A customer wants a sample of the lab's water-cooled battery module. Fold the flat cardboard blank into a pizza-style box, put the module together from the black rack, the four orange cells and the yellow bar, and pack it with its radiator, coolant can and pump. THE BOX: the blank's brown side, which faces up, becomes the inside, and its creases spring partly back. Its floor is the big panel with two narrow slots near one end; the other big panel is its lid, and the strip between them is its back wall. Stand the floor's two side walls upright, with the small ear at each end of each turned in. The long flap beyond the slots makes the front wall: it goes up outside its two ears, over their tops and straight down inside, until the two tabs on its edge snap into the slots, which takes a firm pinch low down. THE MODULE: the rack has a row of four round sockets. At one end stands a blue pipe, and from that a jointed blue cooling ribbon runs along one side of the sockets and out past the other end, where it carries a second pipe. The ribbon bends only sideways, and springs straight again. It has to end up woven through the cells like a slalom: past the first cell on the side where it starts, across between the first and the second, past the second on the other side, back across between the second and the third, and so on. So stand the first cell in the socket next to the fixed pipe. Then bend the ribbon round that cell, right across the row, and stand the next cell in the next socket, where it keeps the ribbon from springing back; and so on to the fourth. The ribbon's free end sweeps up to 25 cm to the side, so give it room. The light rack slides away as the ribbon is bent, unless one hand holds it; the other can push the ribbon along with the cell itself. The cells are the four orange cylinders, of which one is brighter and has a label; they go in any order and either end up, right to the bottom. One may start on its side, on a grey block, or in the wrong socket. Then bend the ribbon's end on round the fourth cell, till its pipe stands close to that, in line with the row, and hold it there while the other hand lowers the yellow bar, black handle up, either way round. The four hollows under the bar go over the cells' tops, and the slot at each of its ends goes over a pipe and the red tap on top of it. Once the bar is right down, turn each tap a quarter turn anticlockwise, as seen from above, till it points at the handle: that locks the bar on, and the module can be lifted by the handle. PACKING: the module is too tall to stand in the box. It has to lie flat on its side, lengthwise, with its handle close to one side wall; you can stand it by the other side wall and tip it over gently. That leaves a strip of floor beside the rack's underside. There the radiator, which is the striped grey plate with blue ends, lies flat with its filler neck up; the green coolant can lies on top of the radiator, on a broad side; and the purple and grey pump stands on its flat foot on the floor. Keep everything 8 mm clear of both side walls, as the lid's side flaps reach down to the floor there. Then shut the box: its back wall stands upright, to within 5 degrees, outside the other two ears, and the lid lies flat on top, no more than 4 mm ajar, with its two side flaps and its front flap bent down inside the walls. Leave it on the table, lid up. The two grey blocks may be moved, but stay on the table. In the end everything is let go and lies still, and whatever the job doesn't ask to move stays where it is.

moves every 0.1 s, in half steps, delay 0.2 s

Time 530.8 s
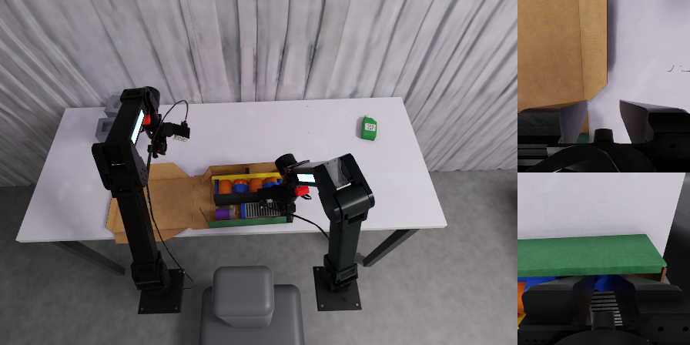C560 R515742354482598503499503400020 L413718398501600503494497600040

R504502502
R506480502
R506456502
R504428502
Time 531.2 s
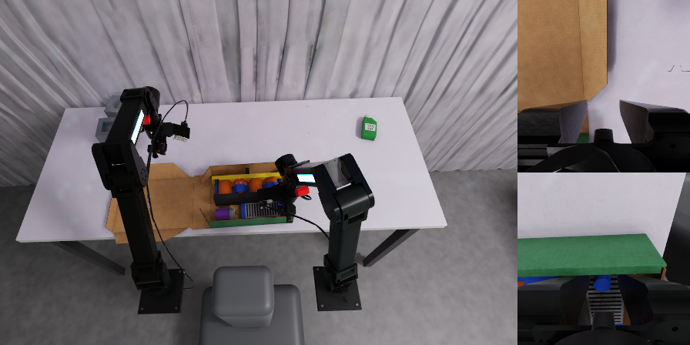C560 R515742354482598504500504400032 L413718398501600503494497600040

R508418498498502498500
R531442512498516500500
R550470527500526502500
R560492538502534502507
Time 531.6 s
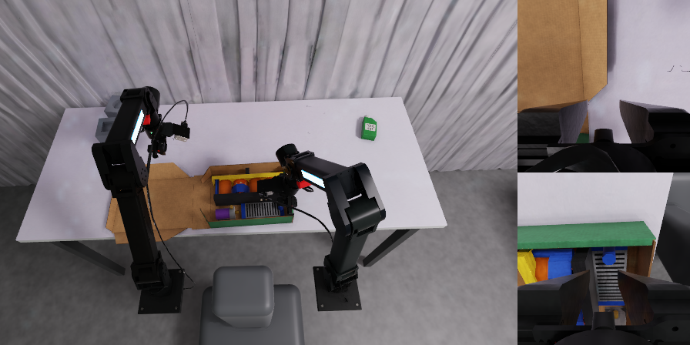C560 R516729356482598506498506400032 L413718398501600503494497600040

R557494546504534504507
R538496534504524504500
R538498536504526504500
R545498543504530506500
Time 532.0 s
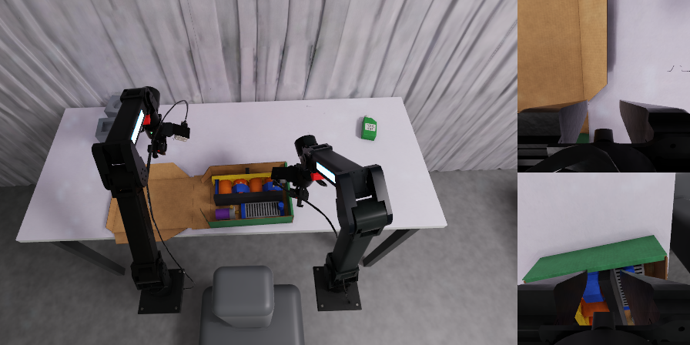C560 R527727364482598511477507403039 L413718398501600503494497600040

R538498536504526504500
R540498538504526504506
R547500543504530504506
R540500536504526502500
